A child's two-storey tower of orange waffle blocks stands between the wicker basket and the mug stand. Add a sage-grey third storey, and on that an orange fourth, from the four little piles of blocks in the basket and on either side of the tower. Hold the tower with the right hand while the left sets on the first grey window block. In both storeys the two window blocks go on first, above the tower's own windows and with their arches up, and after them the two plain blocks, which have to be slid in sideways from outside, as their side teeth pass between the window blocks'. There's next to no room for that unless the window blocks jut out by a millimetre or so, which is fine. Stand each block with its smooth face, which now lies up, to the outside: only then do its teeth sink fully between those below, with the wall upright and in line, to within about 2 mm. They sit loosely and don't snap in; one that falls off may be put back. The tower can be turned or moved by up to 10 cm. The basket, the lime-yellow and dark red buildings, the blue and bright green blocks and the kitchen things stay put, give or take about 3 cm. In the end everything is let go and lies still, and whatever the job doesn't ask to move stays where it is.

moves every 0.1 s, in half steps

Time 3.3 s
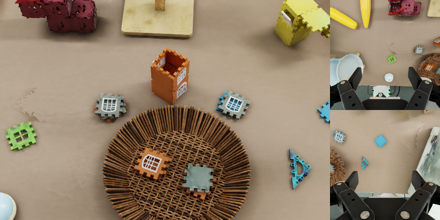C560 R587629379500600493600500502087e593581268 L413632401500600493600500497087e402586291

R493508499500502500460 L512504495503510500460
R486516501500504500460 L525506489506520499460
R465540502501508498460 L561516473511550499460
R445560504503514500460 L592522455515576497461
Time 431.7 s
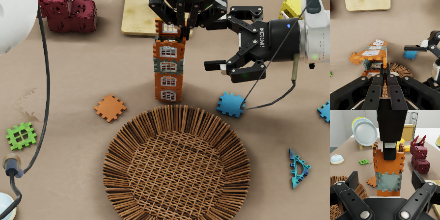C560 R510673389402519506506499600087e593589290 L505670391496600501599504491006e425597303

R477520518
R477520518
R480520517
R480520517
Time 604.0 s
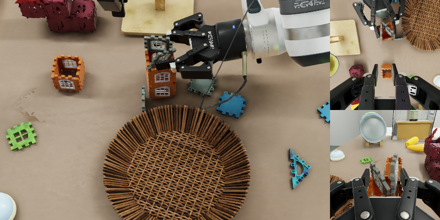C560 R490686394402517491491500600054e589604310 L477657397504600501488501401030e415588292

L529494509498494509500
L527492505498494509500
L526492503498494509500
L522494502498492509500
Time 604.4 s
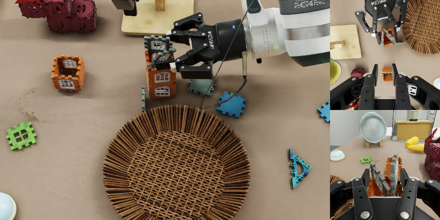C560 R490686394402517491491500600054e589604310 L482657397504600501487501401030e417590295

L516494503498492509500
L514496502498492509500
L514496502498494509500
L514494502498494509500
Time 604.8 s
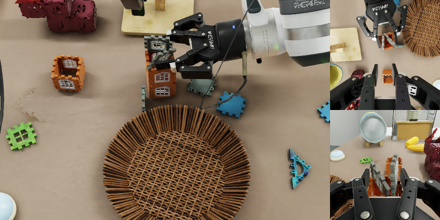C560 R490686394402517491491500600054e589604310 L485657397504600500488501401030e418591296

L509494502499494507500
L503494503501494508500
L497496503501494508500
L496496502501492508500
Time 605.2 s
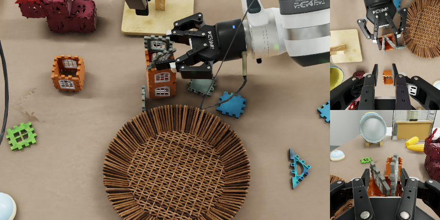C560 R490686394402517491491500600054e589604310 L487657397503600500488501401030e419591297

L496496502499492507500
L496496502499492507500
L497496500499494507500
L497498500499496504500
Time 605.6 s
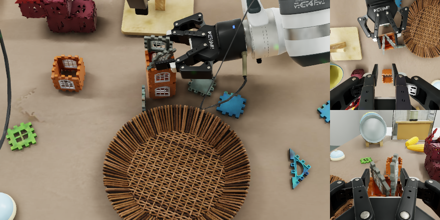C560 R490686394402517491491500600054e589604310 L486657397501600500490500400030e419592298

hold
hold
L496500502
hold
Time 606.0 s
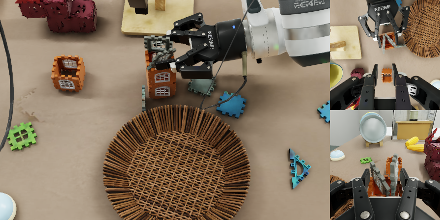C560 R490686394402517491491500600054e589604310 L486657397500600500491500400030e420592298

hold
hold
hold
L501502498500502500494
L504506498502502501494
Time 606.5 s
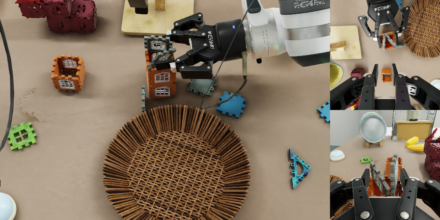C560 R490686394402517491491500600054e589604310 L486657397500600500491500400027e420592298

L508518499504504501494
L513528500507506501500
L517542501513508500500
L523550504516508500500
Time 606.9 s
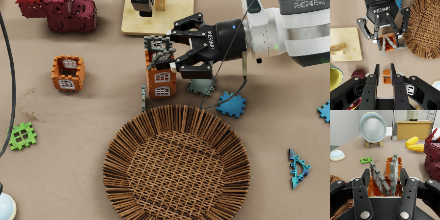C560 R490686394402517491491500600054e589604310 L488660397499600502489502401024e420592298

L523556501514508499500
L518554497513506500500
L510538498510504498500
L504534498508502499500
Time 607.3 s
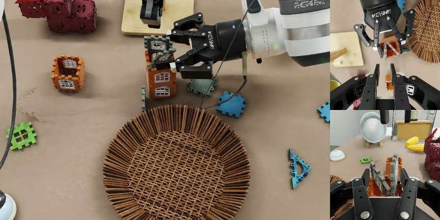C560 R490686394402517491491500600054e589604310 L491667397499600506486505401024e421592298

L501530498507500498500
L501530498507500498500
L501528498507500498500
L501526498507500498500
